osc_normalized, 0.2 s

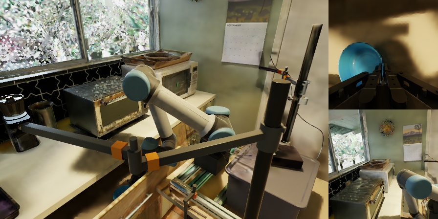R 230 386 -173, 18 31 -93, 11 -95 -29, 4. Camera -422 823 642, 63 -65 -42, -72 -69 0

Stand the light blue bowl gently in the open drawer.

[0.001, 0.003, -0.014, 0.000, 0.000, 0.000, 1.00]
